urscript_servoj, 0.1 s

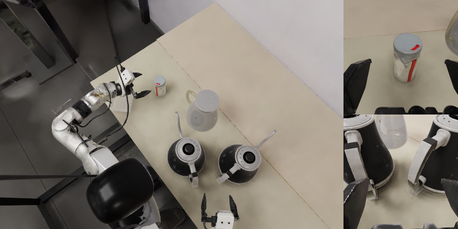R joints 8 -49 -35 -34 46 39 54, 235 -166 156, 58 74 -34, 78 -62 -2, 81. L joints 33 74 34 -2 -74 11 -22, 281 350 139, 91 -13 -39, -14 -99 0, 82. Camera 102 -88 996, 21 29 -94, 81 -59 0
servoj([0.1460, -0.8521, -0.6063, -0.5921, 0.8033, 0.6779, 0.9369]) # right
rq_move(3) # right
servoj([0.5838, 1.2937, 0.5853, -0.0326, -1.2891, 0.2000, -0.3866]) # left
rq_move(1) # left

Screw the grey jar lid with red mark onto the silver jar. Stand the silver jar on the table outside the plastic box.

halt
